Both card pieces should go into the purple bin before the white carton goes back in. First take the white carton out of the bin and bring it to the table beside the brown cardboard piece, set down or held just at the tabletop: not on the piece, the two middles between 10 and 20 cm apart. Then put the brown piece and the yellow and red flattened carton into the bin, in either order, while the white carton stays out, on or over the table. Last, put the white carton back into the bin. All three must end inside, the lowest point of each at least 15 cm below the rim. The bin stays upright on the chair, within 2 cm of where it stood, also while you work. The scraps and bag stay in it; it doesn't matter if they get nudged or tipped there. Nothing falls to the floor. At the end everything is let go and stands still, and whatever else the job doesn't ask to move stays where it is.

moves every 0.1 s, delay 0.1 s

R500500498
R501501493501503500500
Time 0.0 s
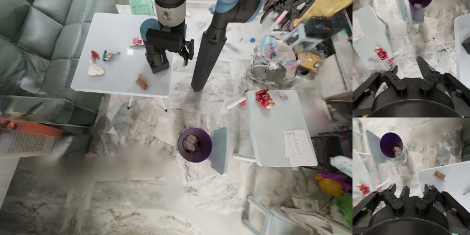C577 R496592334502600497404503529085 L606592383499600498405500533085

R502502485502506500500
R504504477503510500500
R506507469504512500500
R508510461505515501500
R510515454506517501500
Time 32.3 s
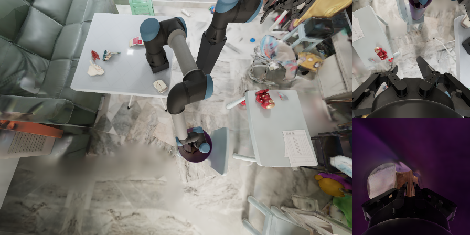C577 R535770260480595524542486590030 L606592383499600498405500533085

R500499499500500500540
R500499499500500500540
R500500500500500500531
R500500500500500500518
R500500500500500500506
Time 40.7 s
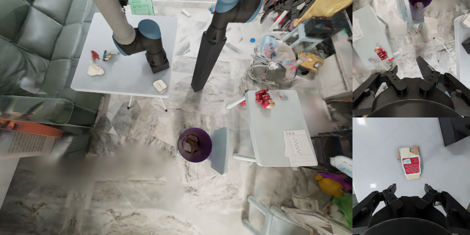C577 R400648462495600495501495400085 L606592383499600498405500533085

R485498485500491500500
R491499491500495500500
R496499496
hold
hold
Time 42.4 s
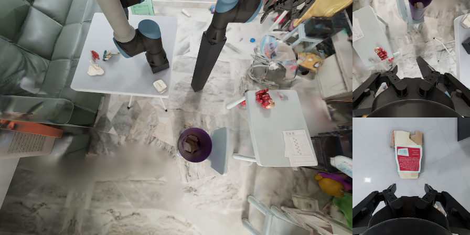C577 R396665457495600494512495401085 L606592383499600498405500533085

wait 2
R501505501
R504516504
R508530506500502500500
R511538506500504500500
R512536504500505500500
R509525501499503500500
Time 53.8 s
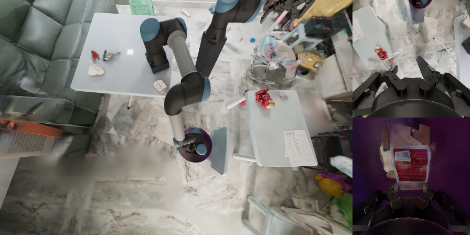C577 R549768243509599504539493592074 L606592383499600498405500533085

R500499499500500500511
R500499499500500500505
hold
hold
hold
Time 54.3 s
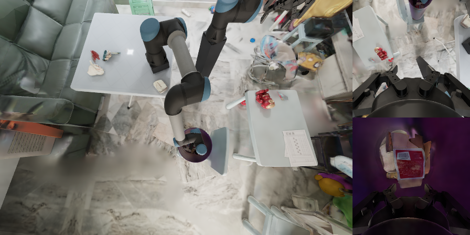C577 R549767243509599504539493592085 L606592383499600498405500533085

R498497499
R494488497500501501500
R486475495500502501500
R478459493500503502500
R469446494500504502500
R462434495501505503500
R455425500501506504500
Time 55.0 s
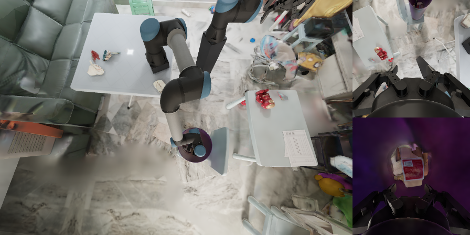C577 R537747241506600505544493590085 L606592383499600498405500533085

R449418507501507504500
R444412516501508505500
R440408525501508505500
R437407536502508505500
R436409548502509505500
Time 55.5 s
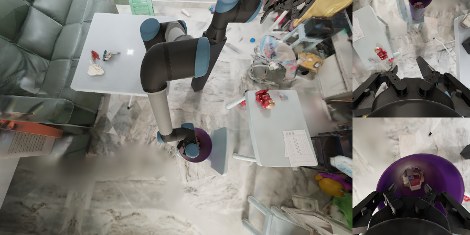C577 R514712250499600507553494584085 L606592383499600498405500533085

R437412559502509505500
R440419570502509505500
R444426580502508505500
R449436587502509505500
R455446593502508505500
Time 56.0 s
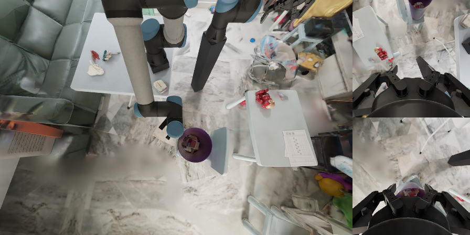C577 R488677282493599512565496576085 L606592383499600498405500533085

R460457595503509505500
R467467595503508505500
R474477593503508504500
R480485588502506504500
R485493581502506503500
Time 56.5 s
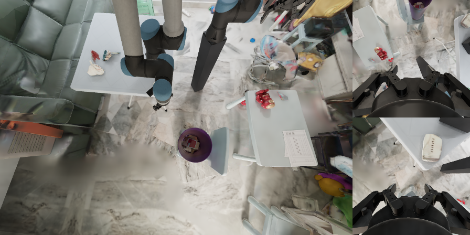C577 R473663328487598517574498567085 L606592383499600498405500533085

R489498571502505503500
R493502561502505502500
R496503549502504502500
R497504537501503502500
R498503522
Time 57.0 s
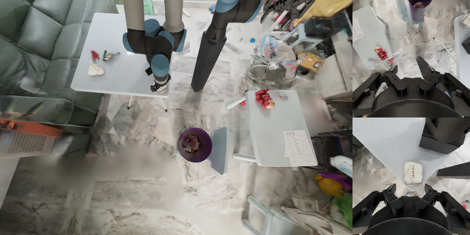C577 R471664350485597521578498562085 L606592383499600498405500533085

R499502510
R500500503
hold
hold
hold
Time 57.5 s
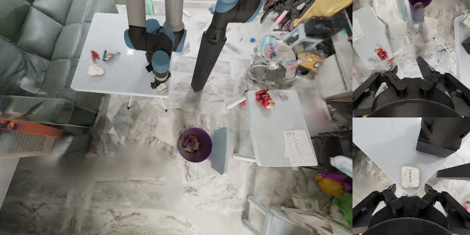C577 R470664352485597521578499562085 L606592383499600498405500533085

hold
R499505500
R497516500
R495529502
R494538506
R494539510
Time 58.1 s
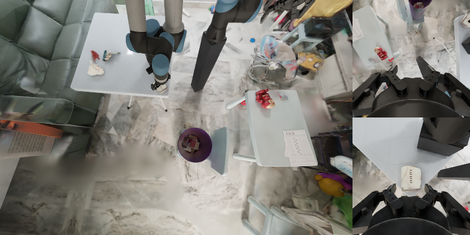C577 R469674353485597520578499562085 L606592383499600498405500533085

R495533512
R497521510
R499510505
R500503501
hold
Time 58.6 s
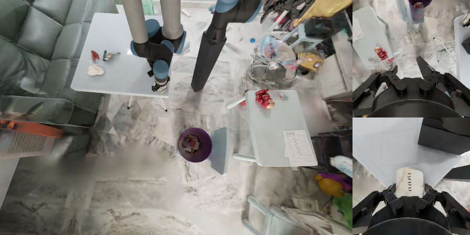C577 R468681356485597521578499562085 L606592383499600498405500533085

hold
hold
R500500500501500500460
R500500500500500500460
R500499500500500500460
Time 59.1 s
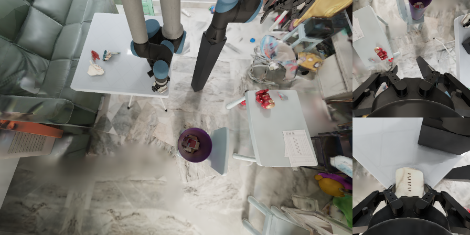C577 R468681356485597521578499562067 L606592383499600498405500533085

R500499500500500500460
R500497500500500500460
R500499501500500500460
R501492499500500500460
R501488499
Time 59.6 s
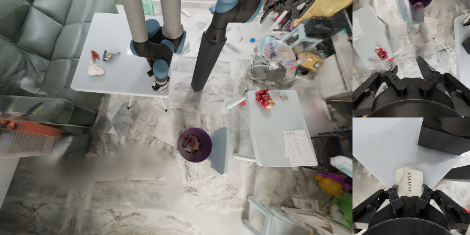C577 R468679356485597521578499562064 L606592383499600498405500533085

R502483497
R502482498
R501488498
R500494498
hold
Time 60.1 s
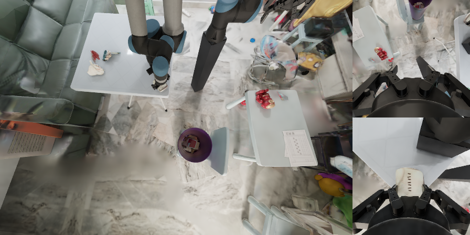C577 R468674356485597521578499562064 L606592383499600498405500533085

hold
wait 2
R500499496
R500498484499498500490
R501497467498496500490
R503497449498494500490
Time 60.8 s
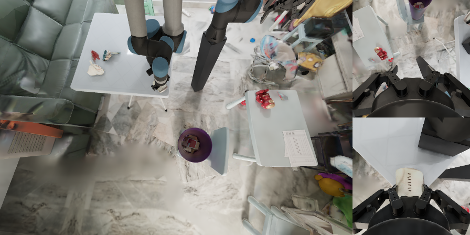C577 R468673351484597520577499564064 L606592383499600498405500533085

R507498433498493499490
R512500420498492499490
R519505410498490499490
R528511405498489500490
R537518402498489499490
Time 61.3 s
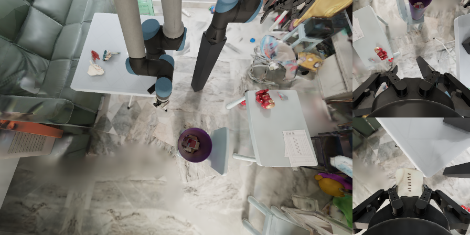C577 R476675310483598513567501575064 L606592383499600498405500533085

R547524403498489499490
R555531407498488499490
R563537414497488499490
R567541424498488499490
R568543435498490498490
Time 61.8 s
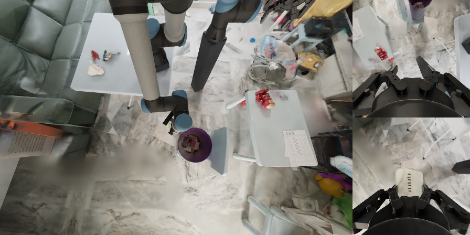C577 R499687273483598507554504584064 L606592383499600498405500533085

R565543447499490499490
R560541459498492499490
R551536470499493499490
R539529481499495499490
R524519489500497499490
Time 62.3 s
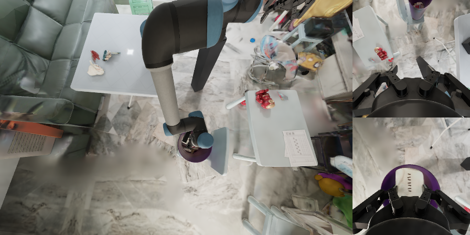C577 R525704255484599502543505590064 L606592383499600498405500533085

R511509496
R503504500
R500502502
R500502502
R500502501
R500502501
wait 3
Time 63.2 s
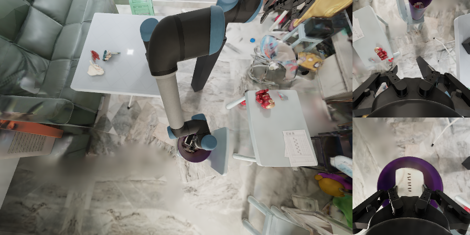C577 R527706254484599502542505591064 L606592383499600498405500533085

hold
R502508498
R506528491
R511556484500499500490
R514582480
R516599484
R515606490500499500490
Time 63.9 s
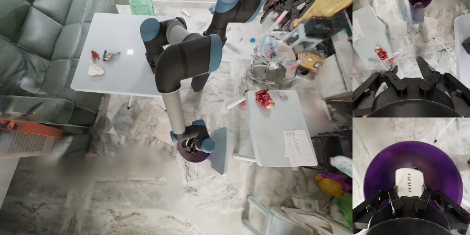C577 R532731248484599502541505591064 L606592383499600498405500533085

R512602498
R508585502
R505557504
R503526502
R501506500
